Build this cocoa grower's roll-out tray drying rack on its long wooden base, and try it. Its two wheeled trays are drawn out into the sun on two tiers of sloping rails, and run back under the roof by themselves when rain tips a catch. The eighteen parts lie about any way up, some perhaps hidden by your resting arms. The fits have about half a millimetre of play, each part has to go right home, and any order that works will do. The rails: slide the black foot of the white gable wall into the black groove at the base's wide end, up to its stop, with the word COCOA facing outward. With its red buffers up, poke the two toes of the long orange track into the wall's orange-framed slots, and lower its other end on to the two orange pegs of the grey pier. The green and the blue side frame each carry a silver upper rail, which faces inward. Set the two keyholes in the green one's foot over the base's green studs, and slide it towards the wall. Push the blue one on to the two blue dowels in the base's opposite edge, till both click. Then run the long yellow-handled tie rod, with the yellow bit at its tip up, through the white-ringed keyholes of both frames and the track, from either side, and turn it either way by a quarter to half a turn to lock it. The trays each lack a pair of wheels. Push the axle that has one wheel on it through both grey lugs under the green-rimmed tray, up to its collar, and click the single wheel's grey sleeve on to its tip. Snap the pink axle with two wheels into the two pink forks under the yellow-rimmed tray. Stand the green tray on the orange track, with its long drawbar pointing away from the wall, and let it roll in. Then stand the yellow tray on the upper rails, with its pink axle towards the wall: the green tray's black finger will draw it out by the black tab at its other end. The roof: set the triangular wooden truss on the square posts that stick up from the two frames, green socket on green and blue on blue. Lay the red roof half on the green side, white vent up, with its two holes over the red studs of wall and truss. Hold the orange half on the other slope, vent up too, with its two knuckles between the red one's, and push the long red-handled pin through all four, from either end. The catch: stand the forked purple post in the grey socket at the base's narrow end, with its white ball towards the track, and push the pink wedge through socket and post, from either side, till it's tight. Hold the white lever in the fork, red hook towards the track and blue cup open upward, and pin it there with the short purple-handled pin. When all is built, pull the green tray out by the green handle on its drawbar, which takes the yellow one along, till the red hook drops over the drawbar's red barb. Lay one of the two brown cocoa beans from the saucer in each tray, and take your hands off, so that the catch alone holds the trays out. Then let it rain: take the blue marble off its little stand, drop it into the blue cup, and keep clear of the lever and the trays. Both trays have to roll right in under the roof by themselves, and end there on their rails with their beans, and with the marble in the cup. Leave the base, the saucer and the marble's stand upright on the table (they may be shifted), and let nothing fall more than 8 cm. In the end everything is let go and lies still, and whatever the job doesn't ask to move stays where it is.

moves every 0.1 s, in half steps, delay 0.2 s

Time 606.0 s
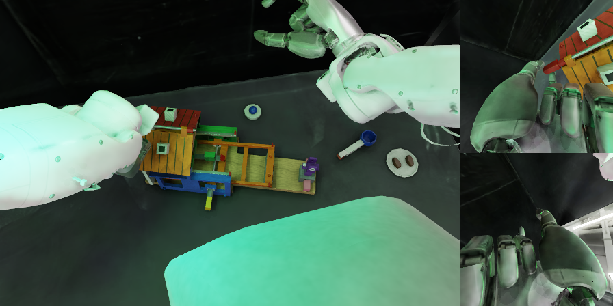C565 R518616366416543532477526406049e600562285 L449655338510550586498587450023e433553258

R529552498526478467500e509522504
R532558495525478465500e509522504
R534560494523478464500e509520504
R539564492521478464500e509520504
R543570489519476461500e510520502
